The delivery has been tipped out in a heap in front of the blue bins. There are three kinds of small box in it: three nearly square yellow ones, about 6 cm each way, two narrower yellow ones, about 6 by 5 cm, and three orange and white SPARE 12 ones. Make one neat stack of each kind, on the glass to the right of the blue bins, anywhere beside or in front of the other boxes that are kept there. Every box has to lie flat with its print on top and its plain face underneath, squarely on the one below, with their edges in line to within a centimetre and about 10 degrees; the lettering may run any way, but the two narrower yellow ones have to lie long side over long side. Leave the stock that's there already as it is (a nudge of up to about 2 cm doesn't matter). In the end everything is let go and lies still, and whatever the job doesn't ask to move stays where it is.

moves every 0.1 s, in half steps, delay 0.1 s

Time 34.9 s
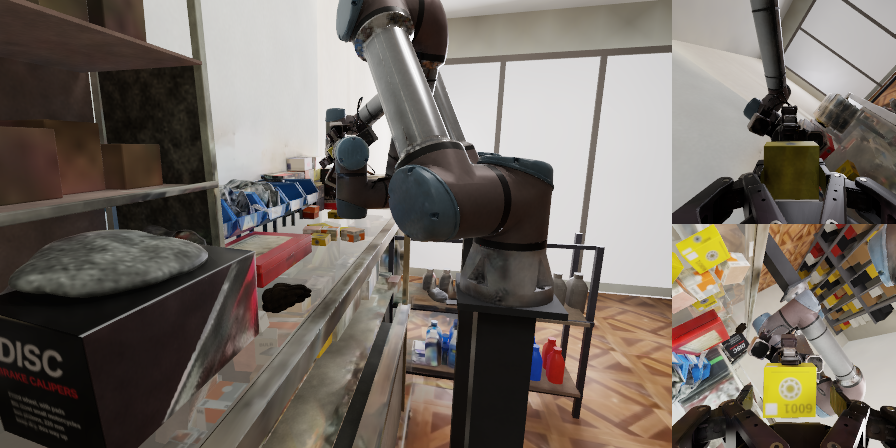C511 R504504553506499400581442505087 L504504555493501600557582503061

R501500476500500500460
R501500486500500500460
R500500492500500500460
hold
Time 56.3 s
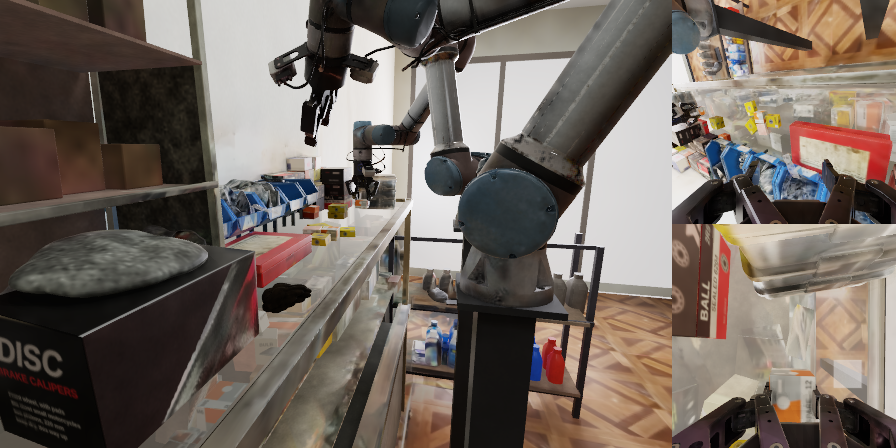C511 R527560642500600499596499472043 L489495454485579560468553422074

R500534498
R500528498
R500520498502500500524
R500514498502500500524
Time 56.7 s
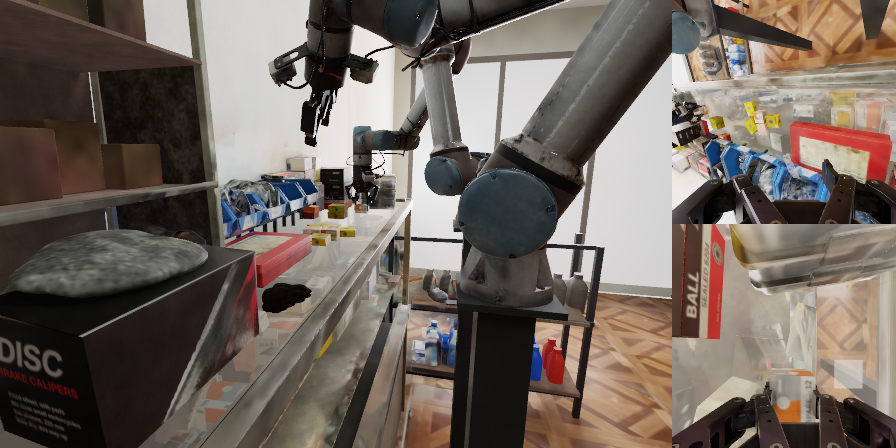C511 R527564642500600500596499472043 L489495454485579560468553422074

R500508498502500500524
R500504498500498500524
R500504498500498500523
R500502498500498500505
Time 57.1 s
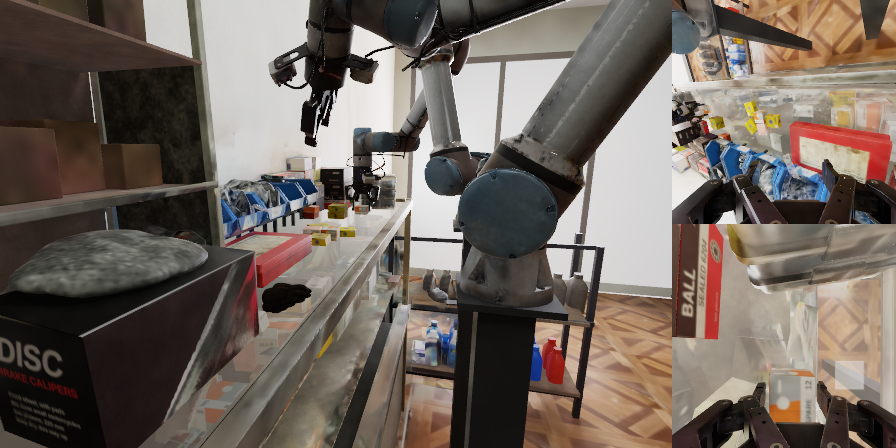C511 R527565642500600500596500472066 L489495454485579560468553422074

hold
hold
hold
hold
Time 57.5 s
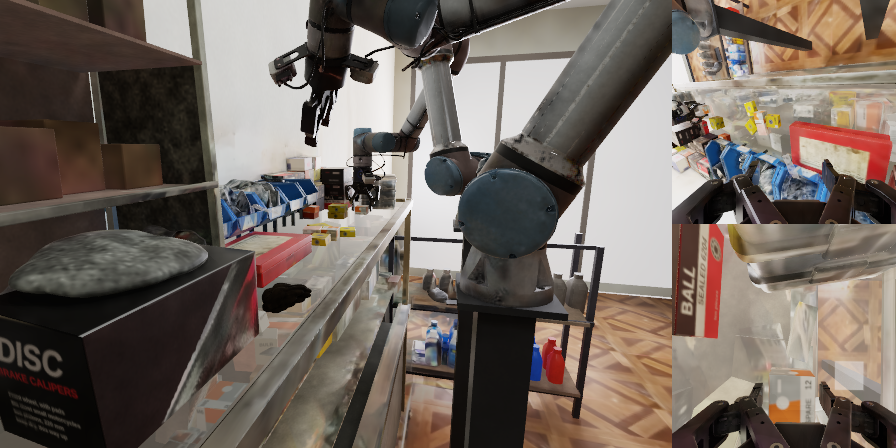C511 R527565642500600500596500473067 L489495454485579560468553422074

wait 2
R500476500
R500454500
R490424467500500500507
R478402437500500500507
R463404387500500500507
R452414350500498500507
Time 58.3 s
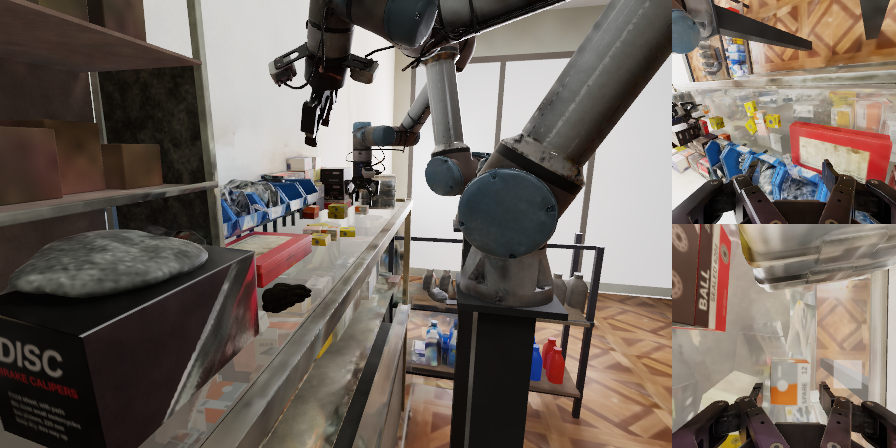C511 R525556637500600500596500473072 L489495454485579560468553422074

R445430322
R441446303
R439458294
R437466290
